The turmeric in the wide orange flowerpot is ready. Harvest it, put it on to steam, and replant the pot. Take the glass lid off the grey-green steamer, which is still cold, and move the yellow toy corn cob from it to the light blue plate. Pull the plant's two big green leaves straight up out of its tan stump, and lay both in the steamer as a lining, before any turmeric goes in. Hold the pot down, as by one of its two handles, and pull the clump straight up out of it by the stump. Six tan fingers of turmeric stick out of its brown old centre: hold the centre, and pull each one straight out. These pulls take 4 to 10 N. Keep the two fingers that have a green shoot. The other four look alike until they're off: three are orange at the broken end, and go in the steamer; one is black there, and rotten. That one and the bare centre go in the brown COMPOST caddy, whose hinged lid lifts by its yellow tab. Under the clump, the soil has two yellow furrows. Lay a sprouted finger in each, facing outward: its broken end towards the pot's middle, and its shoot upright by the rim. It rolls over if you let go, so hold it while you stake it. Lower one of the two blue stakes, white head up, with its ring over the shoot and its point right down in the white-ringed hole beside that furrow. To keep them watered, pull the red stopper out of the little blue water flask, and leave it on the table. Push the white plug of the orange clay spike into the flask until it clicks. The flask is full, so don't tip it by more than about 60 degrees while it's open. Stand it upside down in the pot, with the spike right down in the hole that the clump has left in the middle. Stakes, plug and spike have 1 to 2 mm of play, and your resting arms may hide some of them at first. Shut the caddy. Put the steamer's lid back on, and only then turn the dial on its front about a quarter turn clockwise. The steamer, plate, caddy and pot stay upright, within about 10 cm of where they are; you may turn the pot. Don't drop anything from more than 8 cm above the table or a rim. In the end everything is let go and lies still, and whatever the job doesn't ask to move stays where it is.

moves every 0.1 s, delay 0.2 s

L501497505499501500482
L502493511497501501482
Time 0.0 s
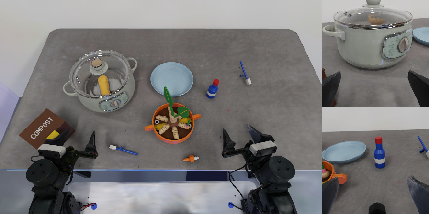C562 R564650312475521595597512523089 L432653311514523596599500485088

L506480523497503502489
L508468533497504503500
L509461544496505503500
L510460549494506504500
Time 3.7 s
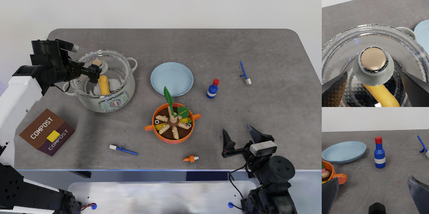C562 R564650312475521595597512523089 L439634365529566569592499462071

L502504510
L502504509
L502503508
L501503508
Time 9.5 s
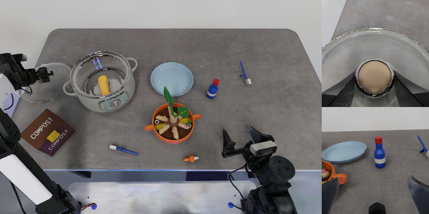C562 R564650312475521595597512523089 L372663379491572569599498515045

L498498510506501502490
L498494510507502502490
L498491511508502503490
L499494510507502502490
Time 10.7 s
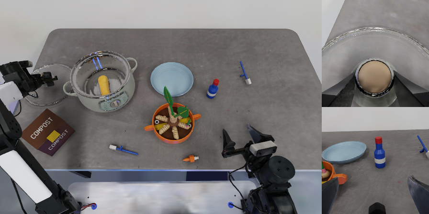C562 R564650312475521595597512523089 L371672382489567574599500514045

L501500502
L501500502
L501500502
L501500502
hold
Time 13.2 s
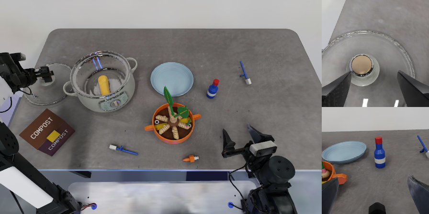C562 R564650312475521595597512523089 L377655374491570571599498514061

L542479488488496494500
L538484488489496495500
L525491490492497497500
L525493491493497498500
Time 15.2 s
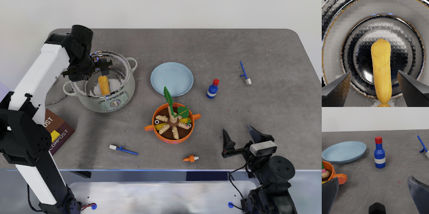C562 R564650312475521595597512523089 L437647363492594533597499525061

L505503497498498501500
L506503497
L505503497
L503501498
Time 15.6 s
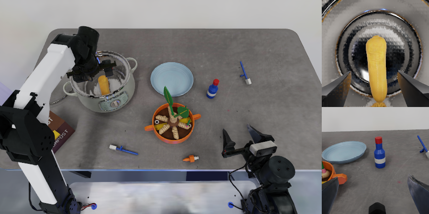C562 R564650312475521595597512523089 L439649363492594532597500525061

hold
hold
hold
L499504500
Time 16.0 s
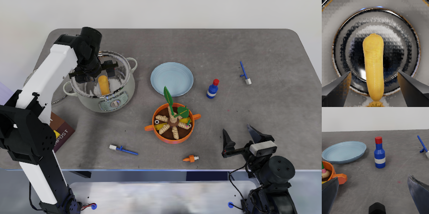C562 R564650312475521595597512523089 L441649363492595531597500526061

L499507500
L499515502
L499520504
L499524506
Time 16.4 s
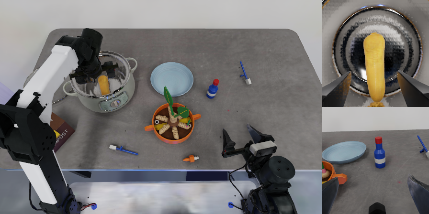C562 R564650312475521595597512523089 L441651362491595530597501526061

L498522506
L498519506
L498510505
L499508504
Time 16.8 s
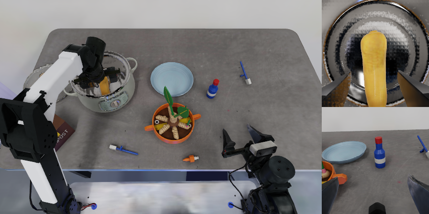C562 R564650312475521595597512523089 L441659363491595530596501526061

L499509503
L498510502
L498509502
L498508503
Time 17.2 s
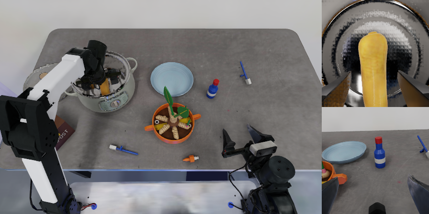C562 R564650312475521595597512523089 L441664364491595531596501527061

L498508503
L498508502
L499506502
L499503501
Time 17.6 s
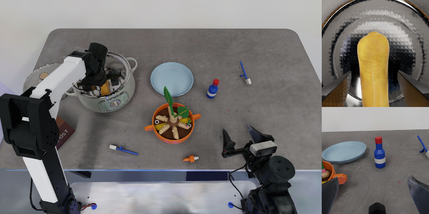C562 R564650312475521595597512523089 L440667365491595531596501527061

hold
hold
hold
hold
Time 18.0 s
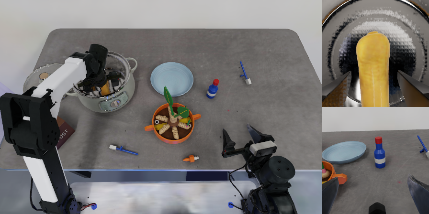C562 R564650312475521595597512523089 L440668365491595531596501527061

L499500501499500501460
L499499501499500501460
L499500500500500501460
L500500499500500500465
L500500499500500500466
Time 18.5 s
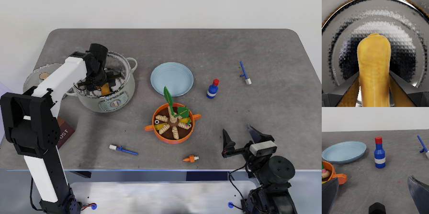C562 R564650312475521595597512523089 L440668366490595530596502527036

L500500499500500500466
L500494500
L500489500
L500476502
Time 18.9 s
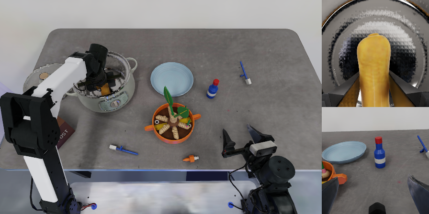C562 R564650312475521595597512523089 L440668365490595531596502526035

L500466503
L501457503
L501455501499501500490
L508462501499504500490
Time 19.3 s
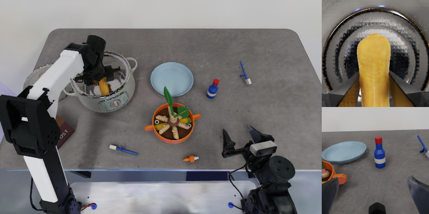C562 R564650312475521595597512523089 L440658367490594532596501526035

L514470501499506499490
L525480502499510499490
L532486503500513498490
L537491503501515498490
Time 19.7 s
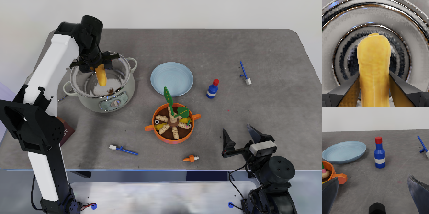C562 R564650312475521595597512523089 L443642369491594534598501522035

L538491504502515497490
L539492506503515497490
L539495506503515497490
L539500506503516497490
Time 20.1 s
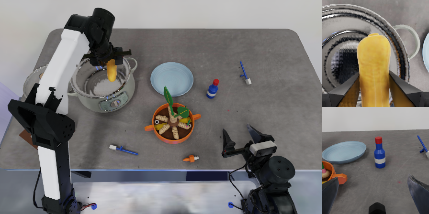C562 R564650312475521595597512523089 L454638371498593536600499507035

L538504506503516497490
L539507507504516497490
L540509508505515497490
L541510509505516497490
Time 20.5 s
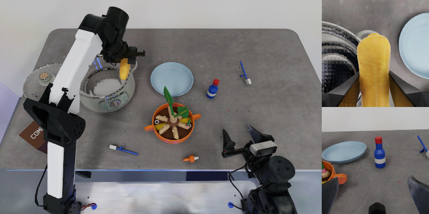C562 R564650312475521595597512523089 L470638374509591539599497485035

L540512509505516497490
L539513508505515497490
L538514508505515497490
L537518507505514497490
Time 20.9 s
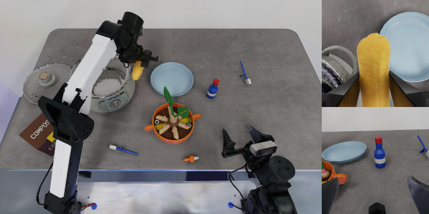C562 R564650312475521595597512523089 L483643377518589542594497467035

L535521507505513497490
L534522508505513496490
L534524507505513496490
L533525507505513497490
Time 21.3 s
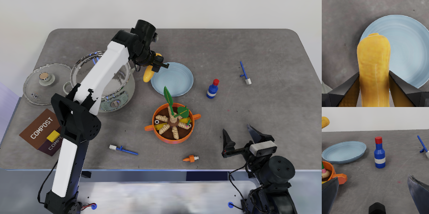C562 R564650312475521595597512523089 L495650379526587543588498452035

L534524506505513497490
L533524506505512496490
L531524505505512496490
L521514504503508497490
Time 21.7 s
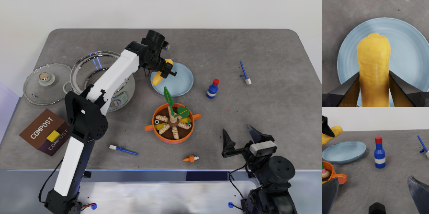C562 R564650312475521595597512523089 L506660381534584543579499439035

L516515502502506497490
L513516502502505497490
L514519502502505497490
L511516501501503498490
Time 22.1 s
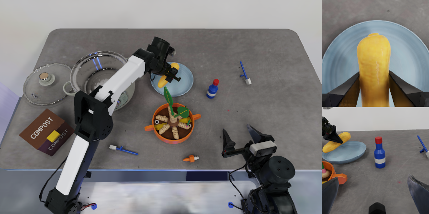C562 R564650312475521595597512523089 L511667382538582542574500433035

L508513500501502498490
L507511500
L506508501
L506507501
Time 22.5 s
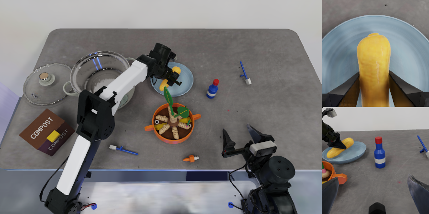C562 R564650312475521595597512523089 L513674382540582542572500431035

L505509500
L505510499
L505510499
L504508498
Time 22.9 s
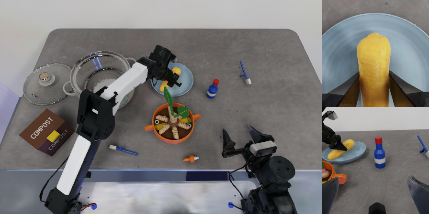C562 R564650312475521595597512523089 L514676383540581543572501431035

L504507498
L504507498
L504507498
L504507498
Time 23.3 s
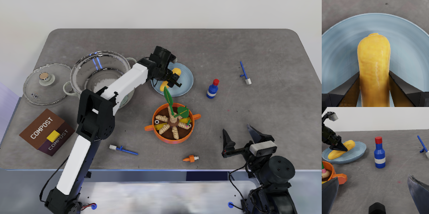C562 R564650312475521595597512523089 L514676383541580544572501431034

L504506498
L503506497
L503506497
L502505497
L502504497
L501503496
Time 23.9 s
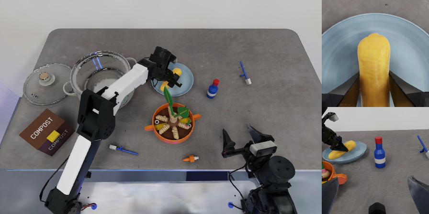C562 R564650312475521595597512523089 L514677384541580544572501431034

L501502496
L501502496
L501501497
L500501497
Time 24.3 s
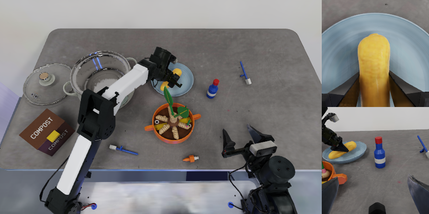C562 R564650312475521595597512523089 L515677384542580544572501431034

L499501498
L499500499
hold
hold
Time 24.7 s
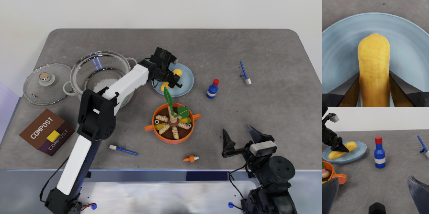C562 R564650312475521595597512523089 L515678383542580543572500430034

hold
hold
R500500500500500500460 L498500501500500500519
R500500500500500500460 L499500501500500500519
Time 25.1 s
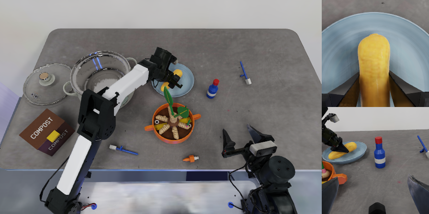C562 R564650312475521595597512523089 L515678383542580543571499430034

R500500500500500500468 L499499502500500500515
R500500500500500500487 L501491508504499499500
L501491508504499499500
L500492507503499499500
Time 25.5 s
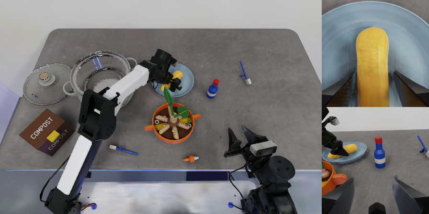C562 R564650312475521595597512523047 L515680381541582539571498430051

L500494505
L499496503
R497500500500498500500 L498494501
R494499500500496500500 L497489499
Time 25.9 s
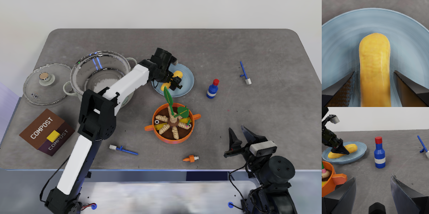C562 R564650312475521595597512523043 L515679382542581541571499430051

R488498500501491499500 L493478495
R483496499501487499500 L490471492
R480495499502485499500 L486467490
R479494499502485499500 L484467488500500499500
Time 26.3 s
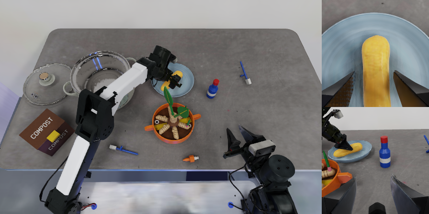C562 R561650312469521593595512529043 L514673382542580542572499430051

R482492499502487499500 L485471488
R483493499502487498500 L485471488
R482495500503487498500 L483471486500501499500
R482496500503486499500 L481469485
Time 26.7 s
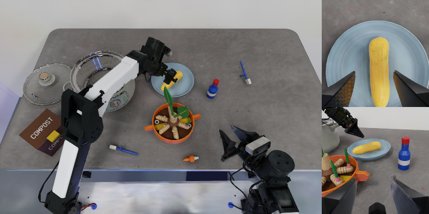C562 R554650311453522586588512545043 L508661378542580544572499431051

R487495500503491499500 L488479490
R487496500502491499500 L488481489500501499500
R485499501502489499500 L484479486500501498500
R482499501502487499500 L480469486
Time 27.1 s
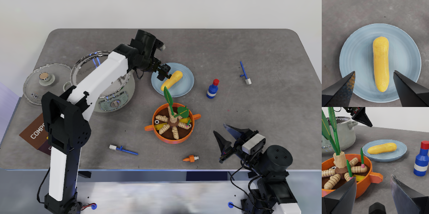C562 R549649311442521579582510557043 L502650375543578545573500431051

R487497500503490499500 L487476491
R486498502503490499500 L488480489500501499500
R483501505503488499500 L485478485499501498500
R480501506503487499500 L481469485501500497500
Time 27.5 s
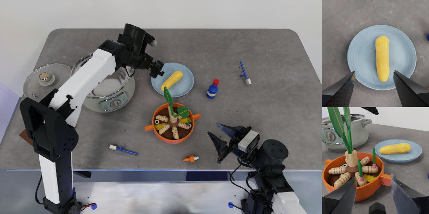C562 R543650311432522570573509568043 L496641371544577546573499432051

R477500510504484499500 L482469484503500494500
R473503513504481499500 L484473482504500492500
R471504515504480499500 L490479483506499487500
R471504514505479499500 L496484486508498483500
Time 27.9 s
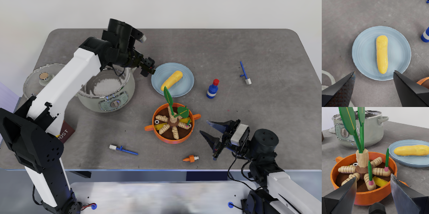C562 R536653314421523557560509579043 L489631365547574549574497432051

R474505512504481499500 L501488488510498480500
R477506509503483499500 L502489489510498479500
R484504506502488499500 L503487490510498478500
R489504503501491499500 L502486490510499478500
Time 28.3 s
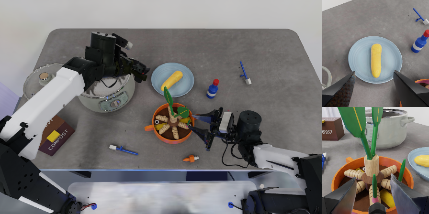C562 R526655319411523539542507591043 L486628360557561555575490434051

R494504500499495499500 L503489488509500479500
R498504498 L504491486509500480500
R499503497 L507497482507500483500
R499502498 L510500479506501486500
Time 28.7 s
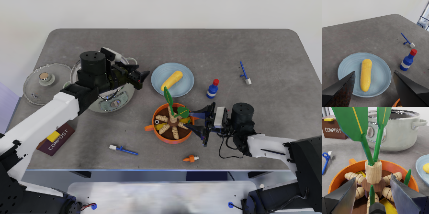C562 R522655322407523530531504595043 L486626355568539563572479434051

R500502498 L512506475505501489500
R500503498 L512511473504501492500
R500502499 L512513473504500493500
L512513474504500493500
